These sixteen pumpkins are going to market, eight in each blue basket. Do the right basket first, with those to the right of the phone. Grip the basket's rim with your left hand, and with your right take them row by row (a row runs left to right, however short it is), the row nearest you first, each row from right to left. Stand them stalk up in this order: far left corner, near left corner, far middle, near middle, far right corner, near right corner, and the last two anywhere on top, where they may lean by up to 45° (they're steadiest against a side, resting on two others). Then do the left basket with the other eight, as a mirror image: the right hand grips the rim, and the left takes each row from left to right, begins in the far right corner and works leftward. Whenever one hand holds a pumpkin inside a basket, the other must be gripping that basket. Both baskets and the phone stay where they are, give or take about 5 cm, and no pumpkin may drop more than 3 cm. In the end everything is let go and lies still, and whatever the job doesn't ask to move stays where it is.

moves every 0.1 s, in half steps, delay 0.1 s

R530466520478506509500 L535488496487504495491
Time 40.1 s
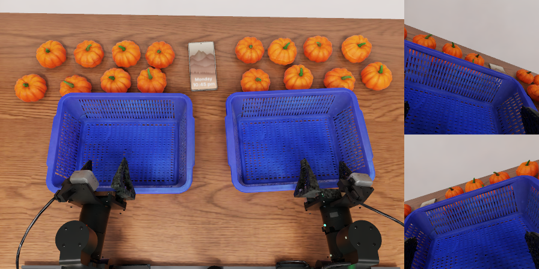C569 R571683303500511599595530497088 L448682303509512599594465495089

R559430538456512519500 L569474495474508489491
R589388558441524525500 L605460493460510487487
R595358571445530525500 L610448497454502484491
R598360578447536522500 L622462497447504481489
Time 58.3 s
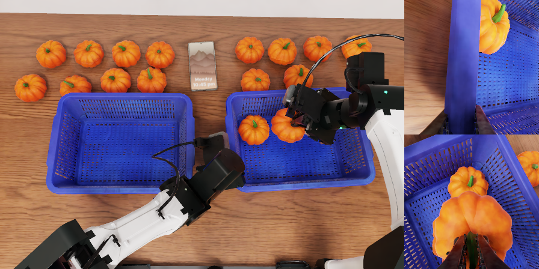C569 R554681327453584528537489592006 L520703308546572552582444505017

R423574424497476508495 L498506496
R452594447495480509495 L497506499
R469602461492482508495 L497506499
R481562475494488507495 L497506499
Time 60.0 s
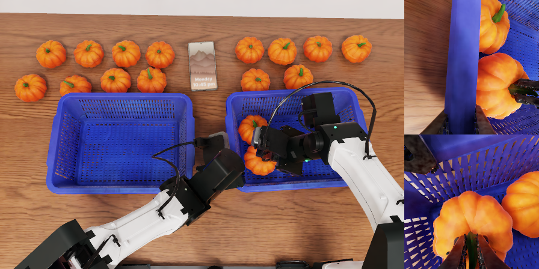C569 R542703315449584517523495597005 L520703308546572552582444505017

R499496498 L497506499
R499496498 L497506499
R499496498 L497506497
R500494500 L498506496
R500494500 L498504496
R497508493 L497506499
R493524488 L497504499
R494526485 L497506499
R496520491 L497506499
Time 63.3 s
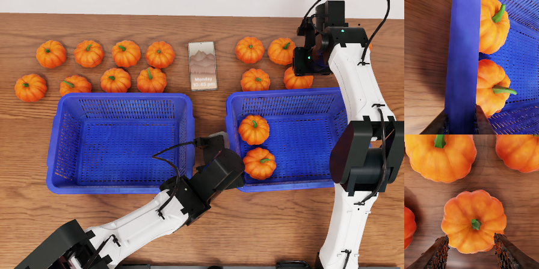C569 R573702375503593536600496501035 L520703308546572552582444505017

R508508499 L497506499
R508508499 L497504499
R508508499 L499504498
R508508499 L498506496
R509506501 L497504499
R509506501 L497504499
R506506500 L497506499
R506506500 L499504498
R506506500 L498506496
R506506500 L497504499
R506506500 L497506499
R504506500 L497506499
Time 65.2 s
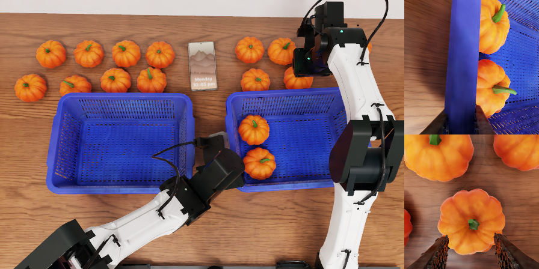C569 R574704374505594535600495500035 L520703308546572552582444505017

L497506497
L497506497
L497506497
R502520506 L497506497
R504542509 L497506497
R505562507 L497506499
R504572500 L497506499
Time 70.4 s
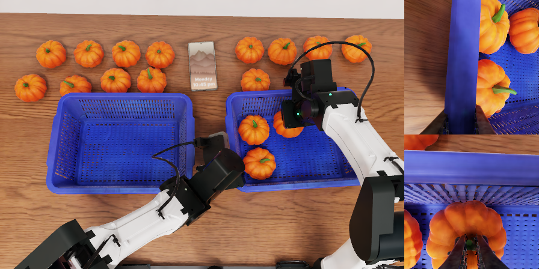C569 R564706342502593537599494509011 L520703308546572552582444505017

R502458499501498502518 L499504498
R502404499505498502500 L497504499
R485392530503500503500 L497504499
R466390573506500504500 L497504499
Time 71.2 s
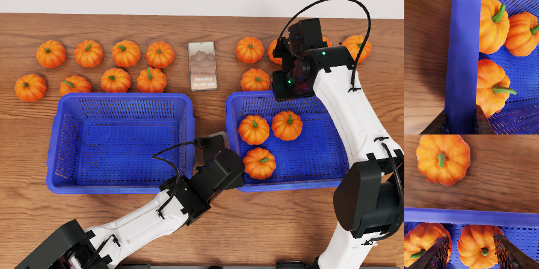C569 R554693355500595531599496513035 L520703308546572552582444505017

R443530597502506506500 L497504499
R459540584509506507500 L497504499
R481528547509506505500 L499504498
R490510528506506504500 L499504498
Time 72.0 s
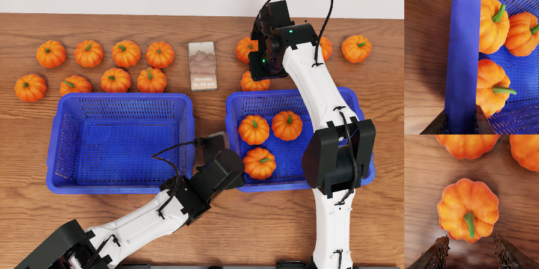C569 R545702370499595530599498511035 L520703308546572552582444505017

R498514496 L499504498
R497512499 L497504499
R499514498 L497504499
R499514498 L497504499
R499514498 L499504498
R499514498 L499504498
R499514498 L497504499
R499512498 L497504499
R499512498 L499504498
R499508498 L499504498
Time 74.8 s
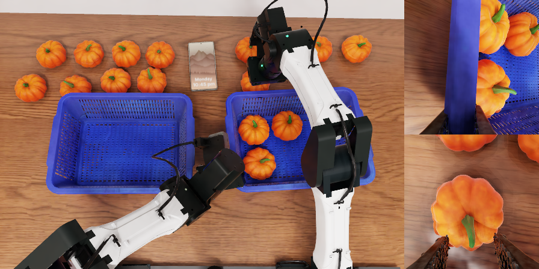C569 R545708370499596529599498510035 L520703308546572552582444505017

R496538500498500501474 L499504498
R497524497498500501474 L499504498
R500526489494500500480 L497504499
R504526488493500499491 L497504499
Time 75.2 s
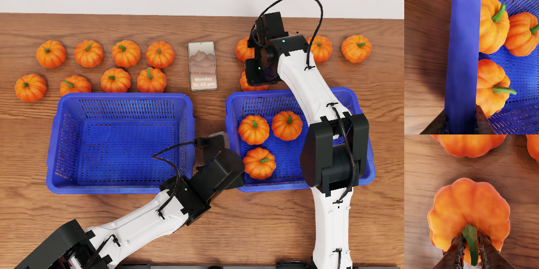C569 R543711372498595532599498511007 L520703308546572552582444505017

R504526488493502499494 L497504499
R505528487493502499495 L499504498
R504466490497502499495 L499504498
R504404490502500499495 L497504499
R504356494512502502495 L497504499
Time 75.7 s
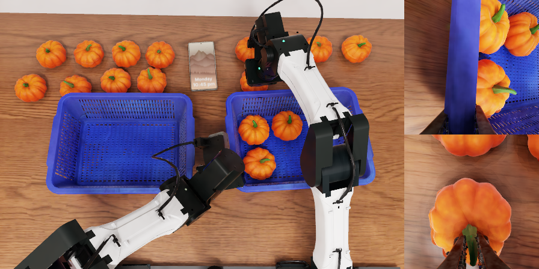C569 R544710367499597525599498510006 L520703308546572552582444505017

R499318518528502505495 L499504498
R508314492530504505496 L499504498
R518314466530504505496 L497504499
R540340429528508505496 L497504499
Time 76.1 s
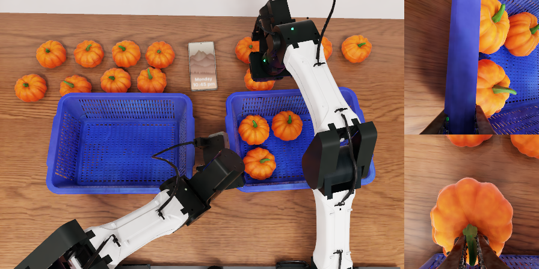C569 R544695366499596529600499509005 L520703308546572552582444505017

R560382399523510503496 L497504499
R572428377513512501496 L499504498
R582454364506514500496 L499504498
R576468360504512498496 L499504498
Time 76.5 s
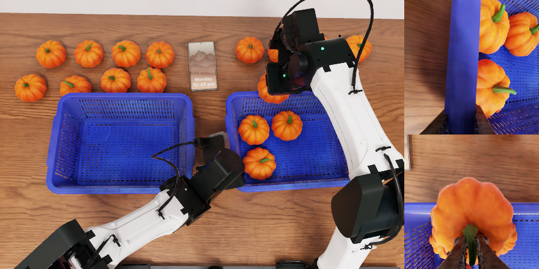C569 R552682348498594534600500506005 L520703308546572552582444505017

R565472360506508498496 L497504499
R554488371508506499496 L497504499
R552508381507504497496 L497504499
R543542406507502497496 L499504498
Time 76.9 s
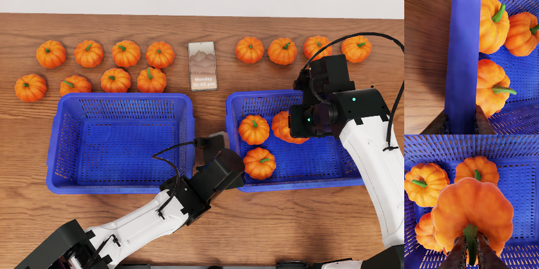C569 R561683322501595530600499500005 L520703308546572552582444505017

R533566430507500497496 L499504498
R522584460501502497496 L497504499
R517590478496504500496 L497504499
R511552495 L497504499
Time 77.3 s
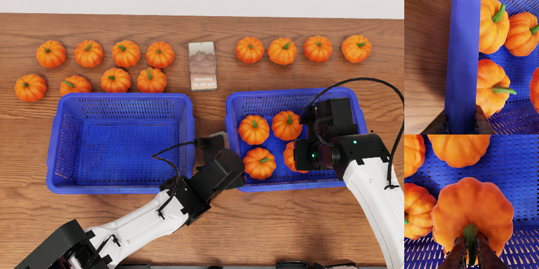C569 R566698311502596529600498498005 L520703308546572552582444505017

R509522496 L499504498
R497494503504498500496 L499504498
R488488507506494500496 L499504498
R490488506506494500496 L497504499
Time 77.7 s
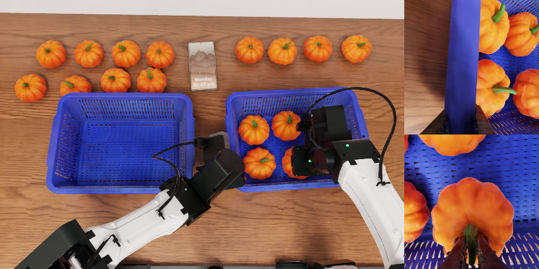C569 R566704309502597526600498498005 L520703308546572552582444505017

R492488508506496500496 L497504499
R499488507506498500496 L497504499
R499488509506498500496 L499504498
R501488508506500500496 L499504498
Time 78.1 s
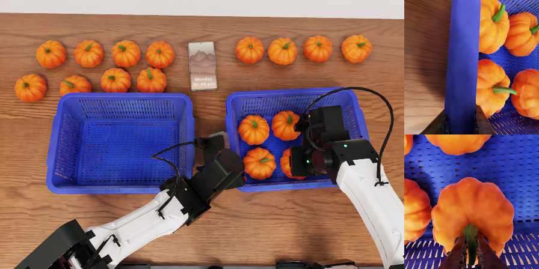C569 R565704309502597526600498500005 L520703308546572552582444505017

R501488508506500500496 L497504499
R501488508506498500496 L497504499
R501488508506498500496 L499504498
R501488508506500500496 L499504498
R501488508506500500496 L497504499
R501488508506498500496 L497504499
R501488508506498500496 L499504498
R499488509506500500496 L499504498
R496500512506500500496 L497504499
R494512518506500500496 L497504499
R496518512 L497504499
R500516504 L499504498
R502504504504500500531 L499504498
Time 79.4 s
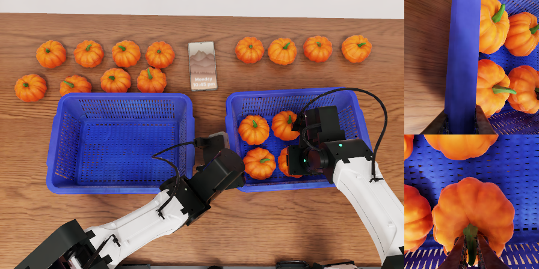C569 R564707310502596526600498500005 L520703308546572552582444505017

R500496506506500500531 L499504498
R508440514511500500519 L497504499
R517386521518500501500 L497504499
R540376581533496506500 L497504499
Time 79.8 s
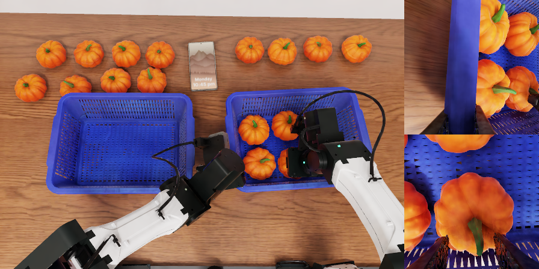C569 R564707308502597523600498500035 L520703308546572552582444505017

R561384641550494510500 L499504498
R583422652546488507500 L499504498
R586450644540482503500 L497504499
R588458639543480499500 L497504499
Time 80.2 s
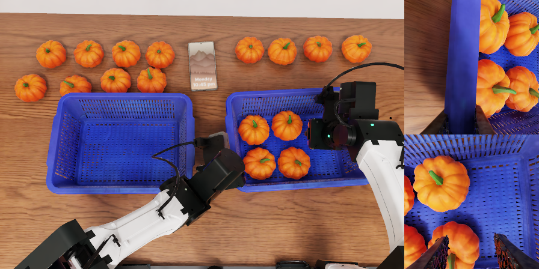C569 R576695327499591541600503497035 L520703308546572552582444505017

R590454642547478498500 L497504499
R593456643547480498500 L499504498
R594458643547480498500 L499504498
R590464638545480499500 L497504499
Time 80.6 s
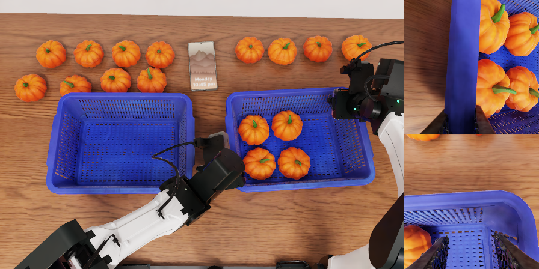C569 R592694350496581559600503502035 L520703308546572552582444505017

R587466635544482497500 L497504499
R581472631542484497500 L499504498
R579476625538486497500 L499504498
R575484618533486497500 L497504499
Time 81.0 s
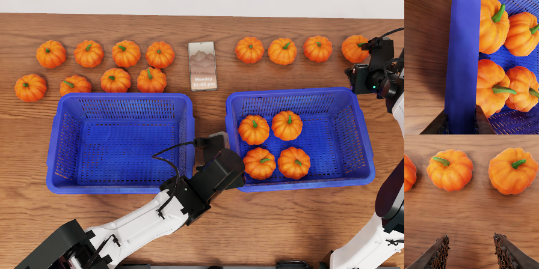C569 R606697372493568573600503507035 L520703308546572552582444505017

R574490614531488496500 L497504499
R564492601524490496500 L497504499
R554494588520492496500 L499504498
R537478556517494495500 L499504498
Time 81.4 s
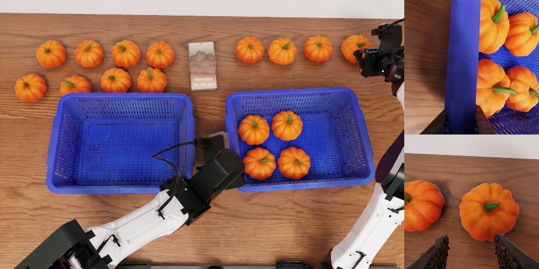C569 R617703389490560579599503511035 L520703308546572552582444505017

R522468527513496495500 L499504498
R498478512507498497500 L497504499
R483490511501500497500 L497504499
R489492509 L497504499
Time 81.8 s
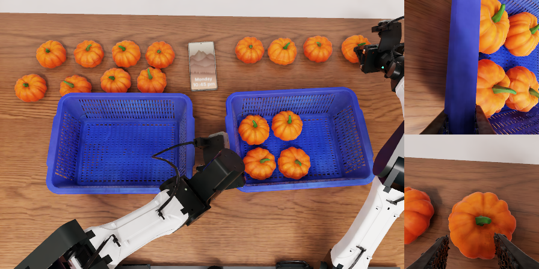C569 R618706393489559580599503512035 L520703308546572552582444505017

R494492507 L497504499
R500490504 L499504498
R508490503 L499504498
R508490503 L497504499
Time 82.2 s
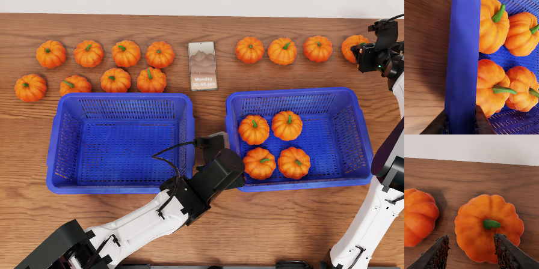C569 R616706394488559580599503512035 L520703308546572552582444505017

R508490503 L497504499
R508490503 L497504499
R508490503 L499504498
R508490503 L499504498
R508490503 L497504499
R505490502 L497504499
R505490502 L497504499
R503490503 L499504498
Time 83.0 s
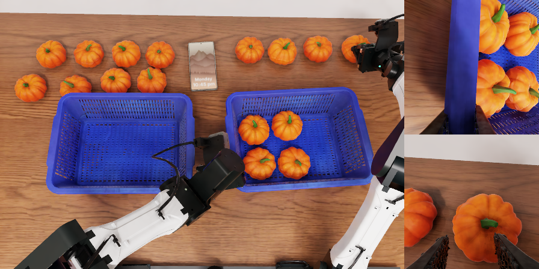C569 R617706394489560580599502511035 L520703308546572552582444505017

R509498522502504506500 L499504498
R518508542501510513500 L499504498
R521526554501512517500 L497504499
R518536553501514517500 L497504499
R510520535501510513473 L497504499
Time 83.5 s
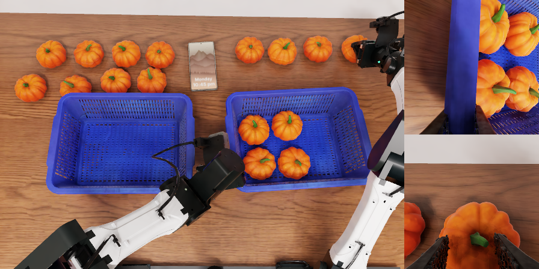C569 R619709400490559580599507507035 L520703308546572552582444505017

R502520514498506510473 L497504499
R496530500494504507480 L499504498
R494540496495502504492 L499504498
R496542495494500502495 L497504499
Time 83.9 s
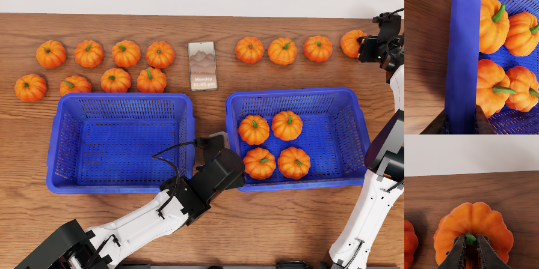C569 R620710403491557582599511504005 L520703308546572552582444505017

R495542493494500502500 L497504499
R496474495498500501500 L499504498
R497406497502500499500 L499504498
R496358495507502497497 L497504499
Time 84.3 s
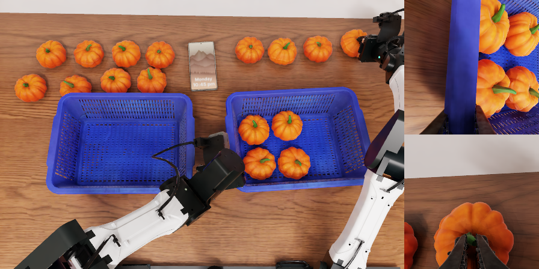C569 R620709402490558581599512503004 L520703308546572552582444505017

R498312501518502492497 L497504499
R492282490528504488497 L499504498
R484264478536506487497 L499504498
R458298431528506490497 L497504499
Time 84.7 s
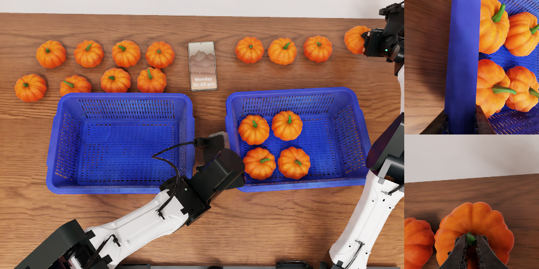C569 R619697400491559580599513501004 L520703308546572552582444505017

R437354392517506495497 L497504499
R424416365506506498497 L497504499
R423448359502506499497 L499504498
R425460356502508499497 L499504498
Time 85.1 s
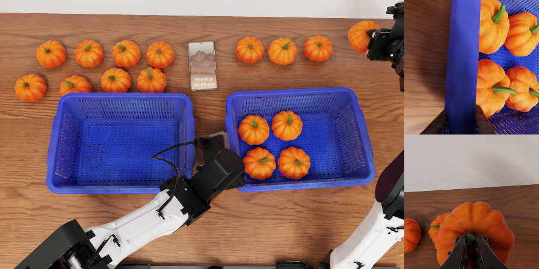C569 R609679382494554584599511500004 L520703308546572552582444505017

R426460355504508498497 L499504498
R427458357504508498497 L497504499
R428462359506506498497 L497504499
R438494378506506498497 L497504499
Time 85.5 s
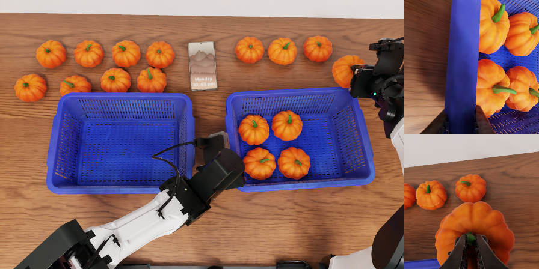C569 R595678357496558582599512497004 L520703308546572552582444505017

R447530394504508498497 L499504498
R470586434498508501497 L499504498
R487624464494508500497
R500620485494506500497
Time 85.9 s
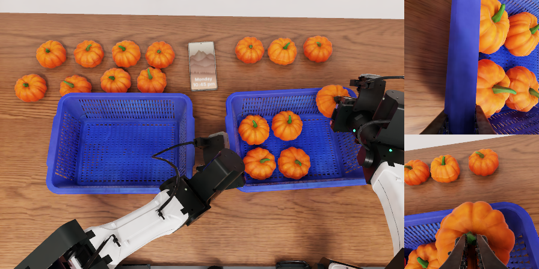C569 R586686342497556583599512496004 L520703308546572552582444505017

R501614487492504501497
R501564491
R500524496
hold
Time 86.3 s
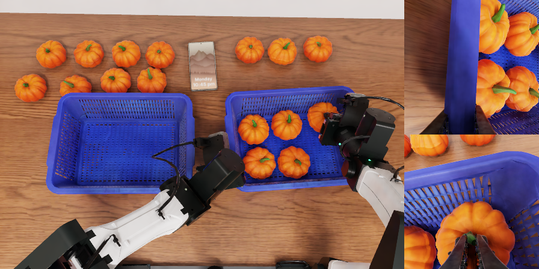C569 R586704340498560580599512493004 L520703308546572552582443505017

R501494502
R500494500
R500494500
R500494500
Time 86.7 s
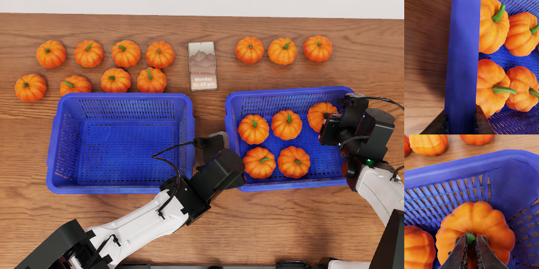C569 R586704340498560580599512493004 L520703308546572552582443505017

R500494500
R500494500
R500494500
R500494500
R500494500
R500494500
R500494500
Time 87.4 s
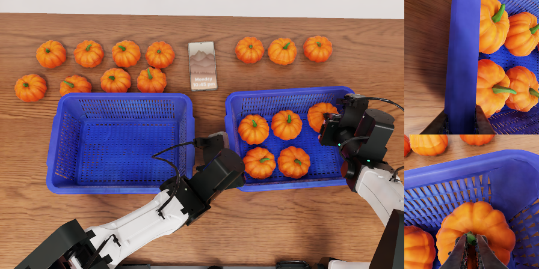C569 R586704340498560580599512493004 L520703308546572552582443505017

R500494500
R500494500
R500494500
R504508488
R507520475
R508528477
R505526487
R507514497500500500533
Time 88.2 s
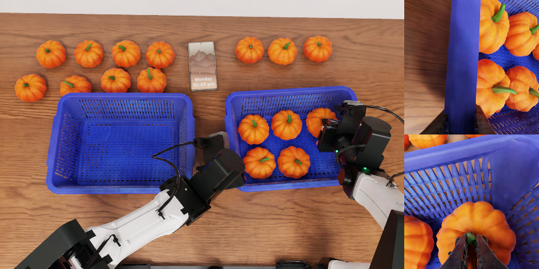C569 R586706337499559581599512493003 L520703308546572552582443505017

R507514495498500501533
R506460504497502499519
R505404513501502497500
R513392573498514490500
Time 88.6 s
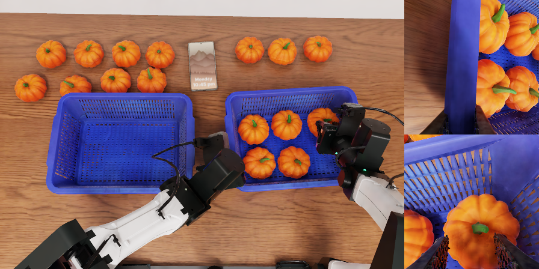C569 R585707335498562578599513492035 L520703308546572552582443505017

R519402633497524482500
R516454658485538480500
R524498657476552480500
R533506657482558477500
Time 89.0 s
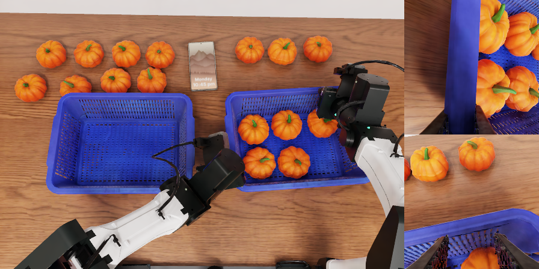C569 R584693354509566575599504484035 L520703308546572552582443505017

R539500659489560474500
R541510650494556476500
R542522641497550477500
R540534616499540481500
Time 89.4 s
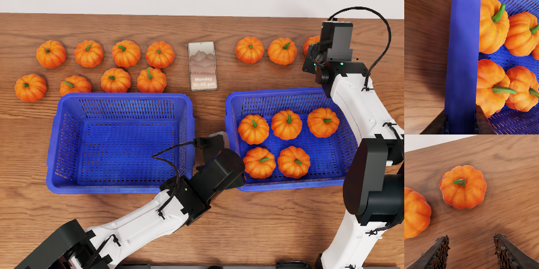C569 R585695383536570562591489459035 L520703308546572552582443505017

R536538596500532485500
R526526556501520491500
R518514527502512495500
R512518508500508496500
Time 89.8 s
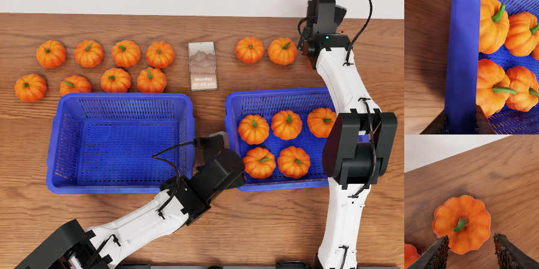C569 R588700394546568557585485449035 L520703308546572552582443505017

R510526504500506496500
R509528505
R506534500495504498500
R507538495493504499500
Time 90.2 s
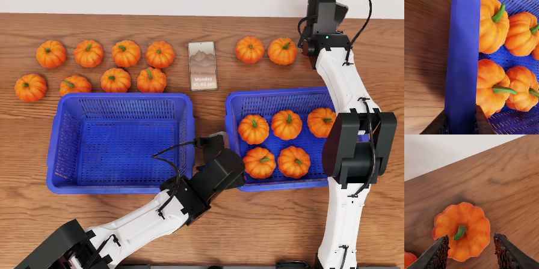C569 R589699395548565559584485448035 L520703308546572552582443505017

R505538496493502499500
R505538496493502499500
R505538496493502499500
R505536496493502499500
R505536496493502499500
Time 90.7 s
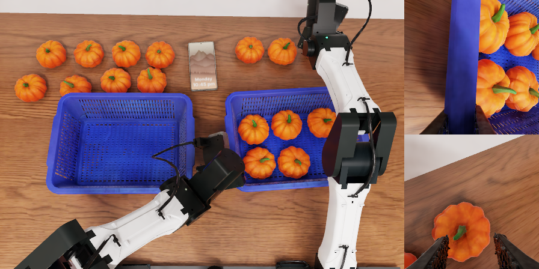C569 R589699395548565559584486448035 L520703308546572552582443505017

R505536496493502499500
R505536496493502499500
R505536496493502499500
R505536496493502499500
R505534496493502499500
R505528496493502499500
R503516497
R504504498
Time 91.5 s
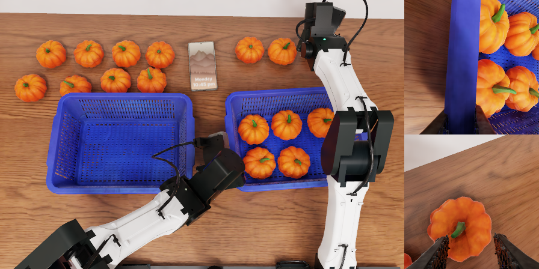C569 R589703395548567557584484448035 L520703308546572552582443505017

R504502498
R504502498
hold
R504502498
R504502498
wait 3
